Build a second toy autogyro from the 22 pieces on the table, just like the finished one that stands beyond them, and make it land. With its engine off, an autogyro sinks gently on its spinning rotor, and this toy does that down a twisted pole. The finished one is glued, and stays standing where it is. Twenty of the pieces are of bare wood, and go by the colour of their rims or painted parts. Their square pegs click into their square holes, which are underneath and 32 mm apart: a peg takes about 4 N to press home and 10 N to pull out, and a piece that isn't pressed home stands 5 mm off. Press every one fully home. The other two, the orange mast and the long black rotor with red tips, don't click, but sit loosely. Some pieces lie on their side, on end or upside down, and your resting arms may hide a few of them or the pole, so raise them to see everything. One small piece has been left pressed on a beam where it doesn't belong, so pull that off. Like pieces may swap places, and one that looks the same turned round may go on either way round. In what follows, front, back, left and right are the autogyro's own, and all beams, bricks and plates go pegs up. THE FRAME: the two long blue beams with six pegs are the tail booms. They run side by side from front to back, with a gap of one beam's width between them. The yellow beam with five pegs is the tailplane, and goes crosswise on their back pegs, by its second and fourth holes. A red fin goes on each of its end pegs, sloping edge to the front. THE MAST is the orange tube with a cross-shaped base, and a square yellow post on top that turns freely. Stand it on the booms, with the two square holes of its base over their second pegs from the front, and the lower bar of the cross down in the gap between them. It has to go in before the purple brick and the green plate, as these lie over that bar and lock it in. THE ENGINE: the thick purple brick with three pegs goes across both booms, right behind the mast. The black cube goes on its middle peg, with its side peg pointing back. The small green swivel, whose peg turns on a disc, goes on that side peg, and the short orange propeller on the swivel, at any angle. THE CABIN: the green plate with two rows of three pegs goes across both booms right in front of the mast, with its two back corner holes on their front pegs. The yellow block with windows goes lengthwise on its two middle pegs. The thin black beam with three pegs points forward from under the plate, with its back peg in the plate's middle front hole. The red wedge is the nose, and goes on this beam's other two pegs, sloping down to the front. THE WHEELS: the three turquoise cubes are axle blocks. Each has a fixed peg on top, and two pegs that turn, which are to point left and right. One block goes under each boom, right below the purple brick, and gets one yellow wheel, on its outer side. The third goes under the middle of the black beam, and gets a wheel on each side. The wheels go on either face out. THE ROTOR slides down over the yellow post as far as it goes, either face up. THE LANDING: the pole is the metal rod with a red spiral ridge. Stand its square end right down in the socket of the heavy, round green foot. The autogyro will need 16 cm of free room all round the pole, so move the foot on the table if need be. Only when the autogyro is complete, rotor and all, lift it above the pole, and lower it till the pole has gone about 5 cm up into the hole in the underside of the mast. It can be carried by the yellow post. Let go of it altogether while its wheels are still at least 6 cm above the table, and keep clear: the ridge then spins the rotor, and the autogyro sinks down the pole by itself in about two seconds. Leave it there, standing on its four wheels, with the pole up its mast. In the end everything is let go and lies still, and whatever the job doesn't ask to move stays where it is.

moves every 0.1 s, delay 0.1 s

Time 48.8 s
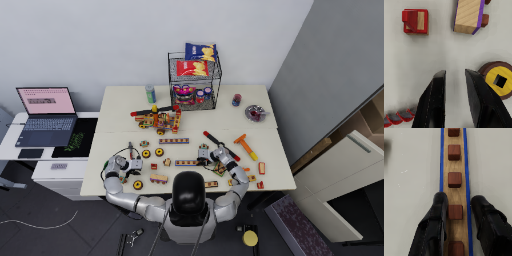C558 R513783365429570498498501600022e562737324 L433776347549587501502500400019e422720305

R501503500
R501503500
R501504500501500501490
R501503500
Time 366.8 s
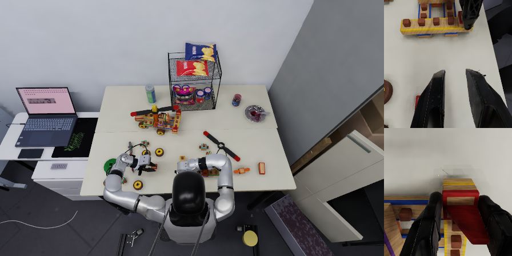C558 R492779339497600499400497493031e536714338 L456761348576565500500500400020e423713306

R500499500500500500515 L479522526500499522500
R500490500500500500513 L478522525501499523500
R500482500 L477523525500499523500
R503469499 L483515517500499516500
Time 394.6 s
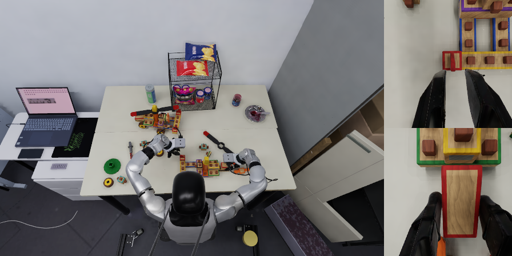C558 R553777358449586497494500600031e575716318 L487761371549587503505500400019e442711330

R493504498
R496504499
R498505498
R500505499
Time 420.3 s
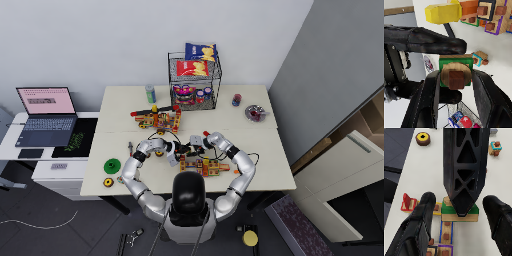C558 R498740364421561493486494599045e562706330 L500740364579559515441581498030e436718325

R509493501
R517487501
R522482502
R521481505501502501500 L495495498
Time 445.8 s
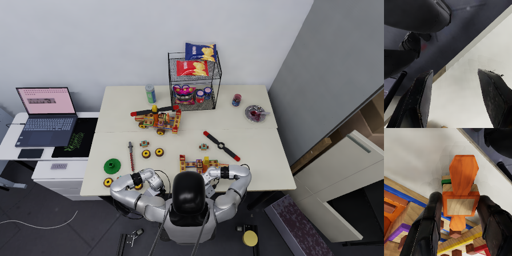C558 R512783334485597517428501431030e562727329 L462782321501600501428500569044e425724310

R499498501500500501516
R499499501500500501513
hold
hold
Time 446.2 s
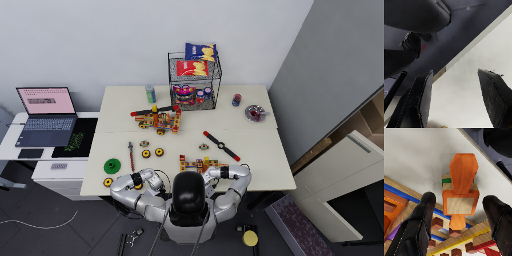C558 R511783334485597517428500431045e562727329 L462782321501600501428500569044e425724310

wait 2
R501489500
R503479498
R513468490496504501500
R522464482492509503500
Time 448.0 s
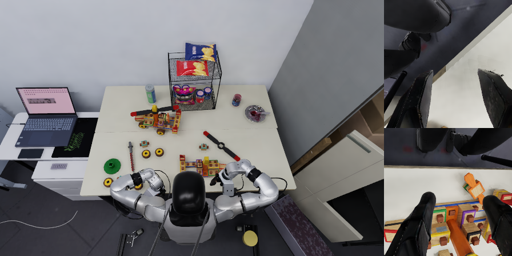C558 R536756326469594488406467489045e581705304 L462782321501600501428500569044e425724310

R510494502485519507500
R510495503485519507500
R508495505485518507500
R508496506485519507500
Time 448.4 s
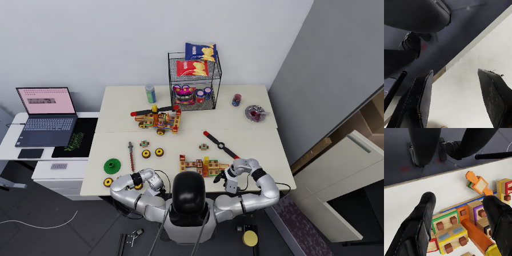C558 R539755326459589480409461515045e581704302 L462782321501600501428500569044e425724310

R507497507485519507500
R506498508485519507500
R504499509485519507500
R504500511486519507500
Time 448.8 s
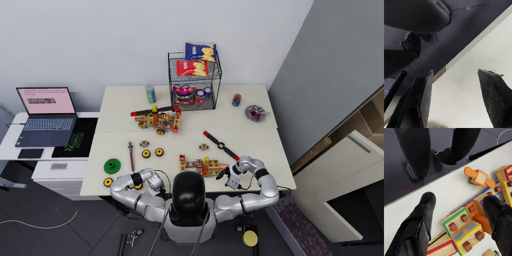C558 R542754328448582476418460540045e582706303 L462782321501600501428500569044e425724310

R503501512486519507500
R503501514486519506500
R501502515485520506500
R501503516485520506500
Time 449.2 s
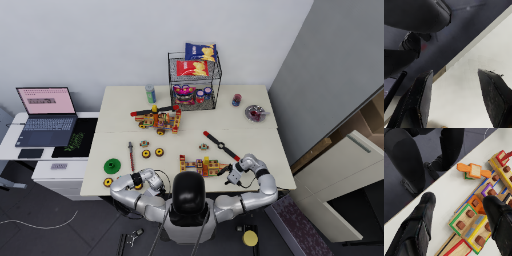C558 R543754332438574475431463562045e581708305 L462782321501600501428500569044e425724310

R500504517485520506500
R500504518486519506500
R498505520486519506500
R497506521486520506500
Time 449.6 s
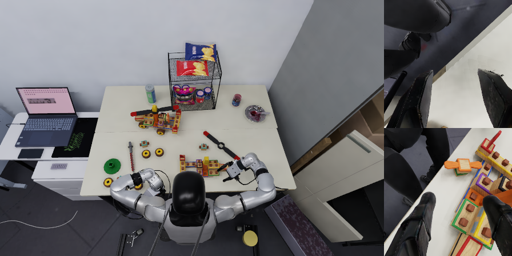C558 R542756337428566477448471581045e581711308 L462782321501600501428500569044e425724310

R495508523486520506500
R494509525486520506500
R492510527486519506500
R492510526487518505500
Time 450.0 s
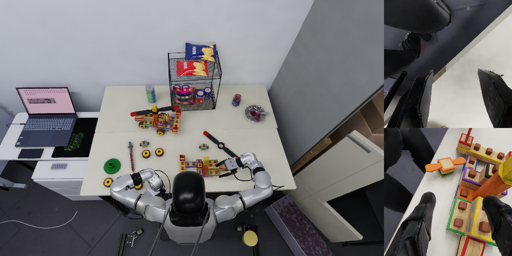C558 R539759344420557483468483593045e579714311 L462782321501600501428500569044e425724310

R495508521490515504500
R496506518493512502500
R496505515495509502500
R496505514495507502500
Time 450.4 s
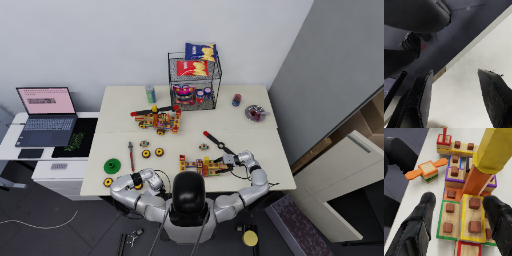C558 R535762351415552489483493598045e577718315 L462782321501600501428500569044e425724310

R497503513497506502500
R498503511497506501500
R498502510497506501500
R498502510497505501500
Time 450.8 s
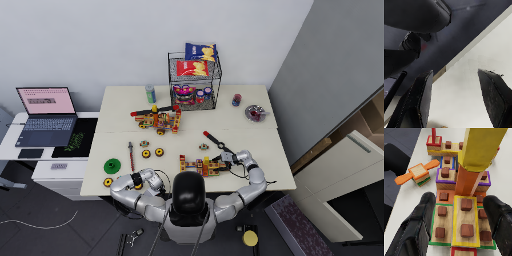C558 R533764354414551491488497599045e576720317 L462782321501600501428500569044e425724310

R498502510498505501500
R499501508499504501500
R500499506499503501500
R500498504
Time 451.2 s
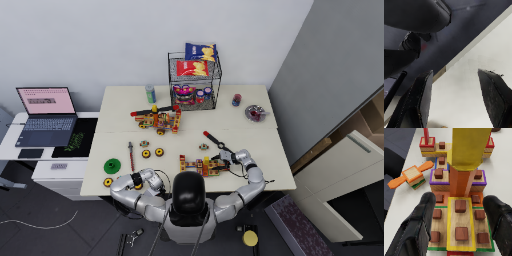C558 R532765356413550493492500600045e575721318 L462782321501600501428500569044e425724310

R501498503
R501498503
R501498503
R501498503
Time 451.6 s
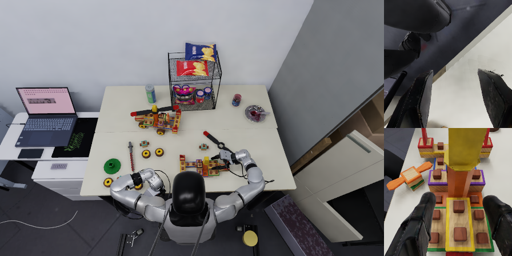C558 R532765357413549494493500600045e574721319 L462782321501600501428500569044e425724310

R500499502
hold
hold
hold
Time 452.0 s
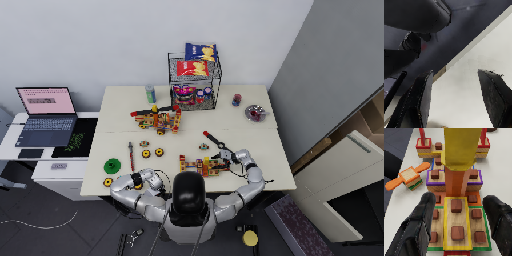C558 R532765357413549495494500600045e574721319 L462782321501600501428500569044e425724310

hold
R493504499
R487509499
R482514497
R481517496
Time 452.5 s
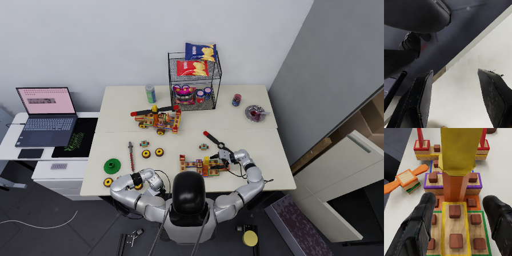C558 R530766358413548495494499600045e574722319 L462782321501600501428500569044e425724310

R484516496
R487514496
R491511497
R494508497
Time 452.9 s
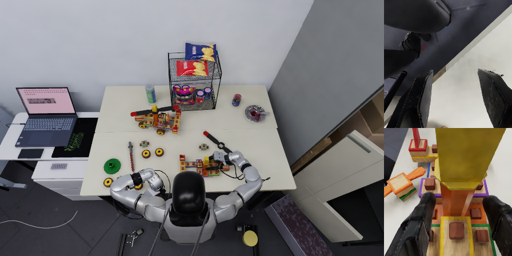C558 R524770357413549495494499600045e572724321 L462782321501600501428500569044e425724310

R497506497
R499505496
R499504496
R500504496
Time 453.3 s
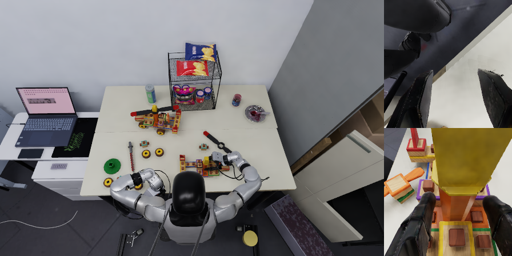C558 R523771357413549495494499600045e572724321 L462782321501600501428500569044e425724310

R500504497499499499460
R500504497499499499460
R500503498499500500469
R500502499500500500473
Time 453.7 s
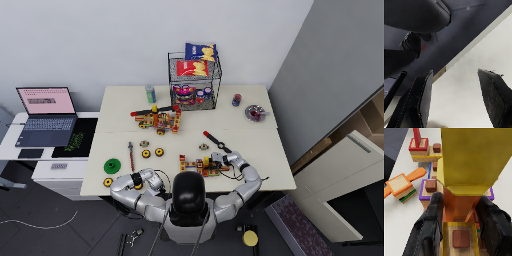C558 R522771357413549494493500600028e572724321 L462782321501600501428500569044e425724310

R500502499500500500473
R500502499499500500473
R500490499
R500479499
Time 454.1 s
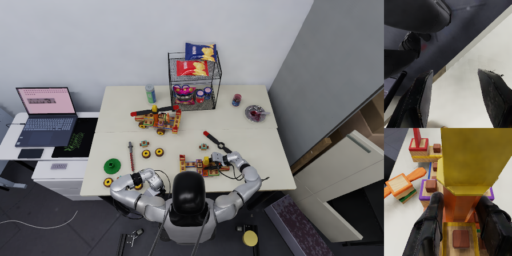C558 R522771356413549494493500600028e572724321 L462782321501600501428500569044e425724310

R500467506500503500490 L504499504498494498525
R499457516502507502490 L509498509495488497525
R497457520503508504490 L511497510493487497515
R498460526503512504490 L513497511491485496500
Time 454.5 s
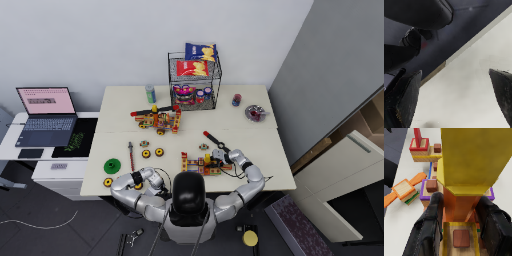C558 R524764358415552498500503600028e574718320 L463782323503600499423503563068e426724312

R501462532503517504490 L513496511490482496500
R501469526504514504490 L510497509493486497500
R501470526504515504490 L511496510492486496500
R501470526504517503490 L514496512491484495500
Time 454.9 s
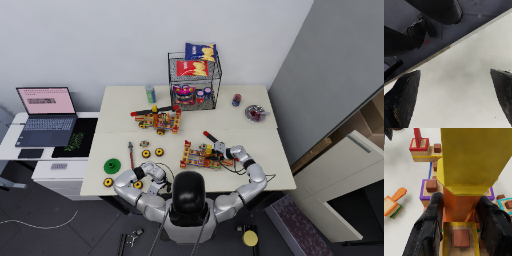C558 R526757366416552513518503598028e575713319 L467781326507599490413511548069e428724316

R503467531505521503490 L517495517490480495500
R504468530505522504490 L517494517489479495500
R503471527505522504490 L517494517489479495500
R503472525505522504490 L517493517489478494500
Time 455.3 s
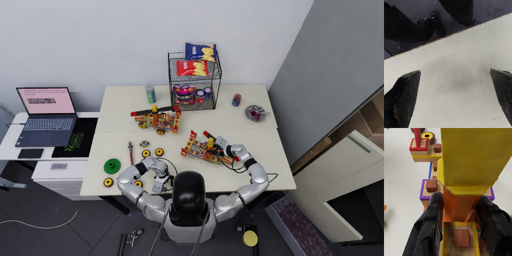C558 R528753375423553534542503591028e576710317 L472780331515597481406520527069e431724319

R503473523505522504490 L517493518490478494500
R503474522505522504490 L518493519490478494500
R503475520506522503490 L518492519490479494500
R503476519506522503490 L518492519490479494500
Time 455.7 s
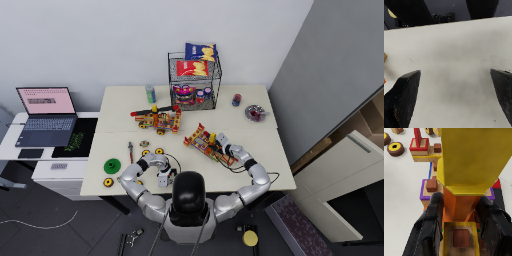C558 R531751381436554554566502575028e576708316 L477779336527593474404527499069e434725323

R503477518506522503490 L518491520490479494500
R504478517506522504490 L519491521490478494500
R504480515507522504490 L519491521490478494500
R504482514507522504490 L518490521491478494500
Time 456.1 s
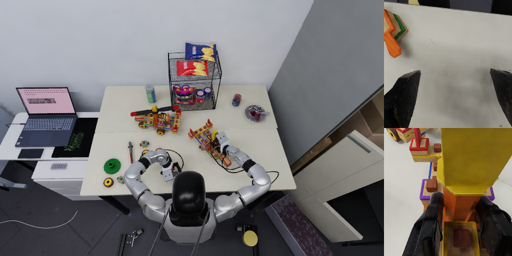C558 R534751385455556570584501554028e576708316 L483777342539587470409530471069e437726325

R504485511507523503490 L518490521491479494500
R504487510507523503490 L518490521491479495500
R504491507508523504490 L519490522490479494500
R505494505508523504490e499517504 L519489522490479494500
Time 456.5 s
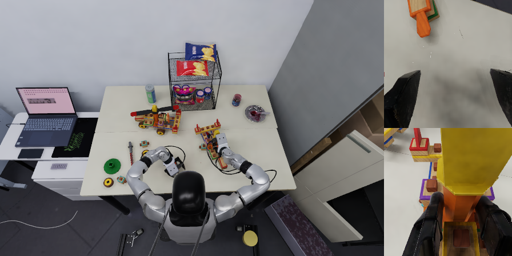C558 R537754386477556580596499529028e576710317 L489776347551581470421529446069e440728326

R506500500508523504490e499522504 L519489522491479494500
R506503498508522503490 L518489522491478494500
R502490504510513502490 L519488523491478493500
R499481508510506503490 L520488523491478493500
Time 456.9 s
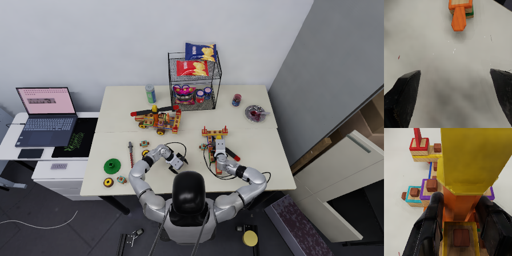C558 R540762382499556583600498503028e575718318 L494775353561575474439524425069e442729328

R498478510509502502490 L519488522491479493500
R497480509507500502490 L519489522491479494500
R497481509507500502490 L519489522490479494500
R497481508507499502490e501503498 L518488522490478494500
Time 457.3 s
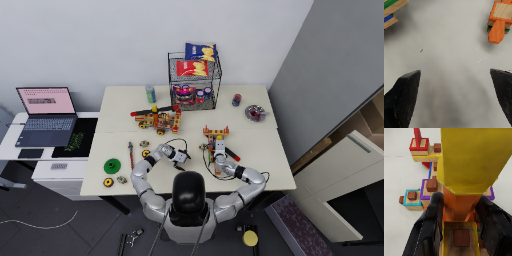C558 R540762383502554584600498499028e575719318 L500773359571568482461517409069e444730329

R498484507506500502490e502505497 L517487521492480494500
R498489505504499501490 L516487519493483494500
R498494503 L516487515495487494500
L511488512498492496500
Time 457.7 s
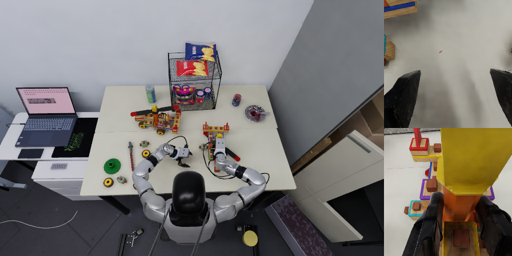C558 R540757384501550587600500499028e575720318 L504773365577563492484507402069e445731329

L508489511499493497500
L510488510499493497500
L511488511498492496500
R501502499e501508498 L512488510498493496500
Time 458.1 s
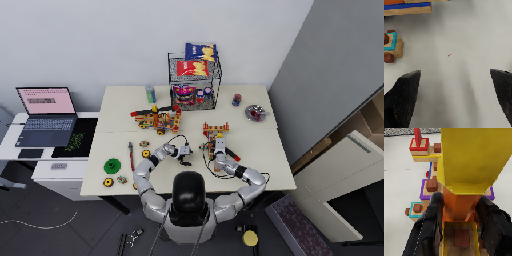C558 R540757385500549587600500500028e575720318 L506772367578562497494502400069e446731330

Re501508498 L511488510499493496500
L508488510500494497500
R500496502 L507488507501497497500
L506489505e503502501
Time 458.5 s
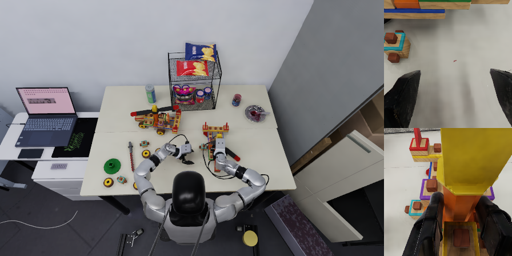C558 R539758384500550587600500500028e575721317 L508772369580560501502498400069e447731330

L506489504502501498500
L504491504
L503493504
L502494503
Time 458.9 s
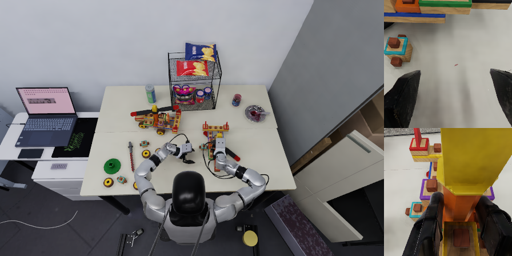C558 R540757385500549587600500500028e575721317 L509770370581559501502499400069e448732330

L502495503
L501497502
L500498501
hold
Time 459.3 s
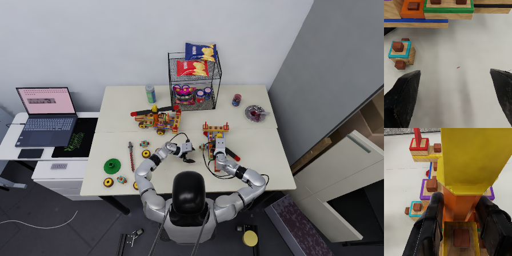C558 R540757385500549587600500500028e575722317 L509769370581559502502500400069e448731330

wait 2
R492501500
R485502499
R482502500
R489500500
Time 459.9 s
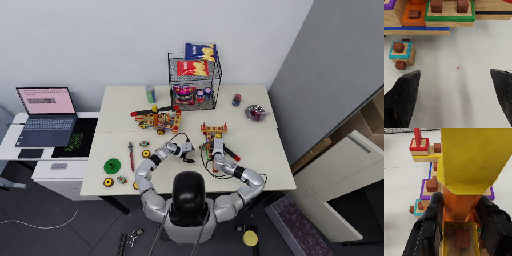C558 R536758384500550587600501500028e574723319 L509769370581559502502500400069e448731330

R492499500
R493499501
R490499501
R491499501e495509502
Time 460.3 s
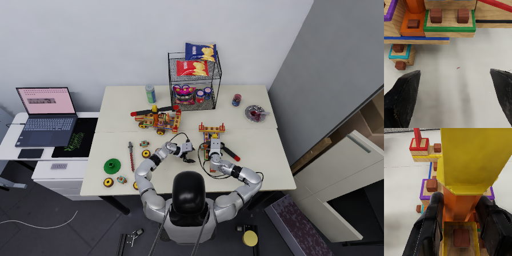C558 R533759384500550587600500500028e572725321 L509769370581559502502500400069e448731330

R493499500e496510502
R495500500
R497499501
R499501501
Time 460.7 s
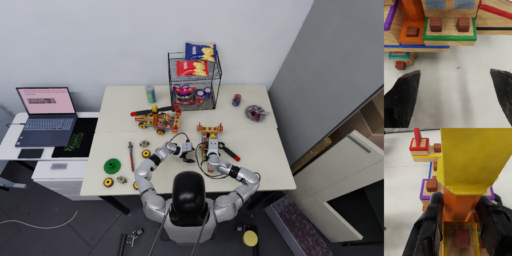C558 R530759384500550587600500500028e571728321 L509769370581559502502500400069e448731330

R498502500
R498501500
R498501499
hold
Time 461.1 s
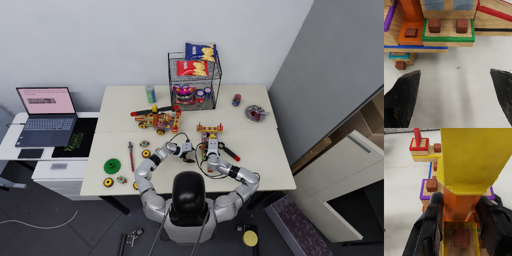C558 R530759385500549587600500499028e570728322 L509769370581559502502500400069e448731330

hold
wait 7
R500501500501500499490
hold
R501502500
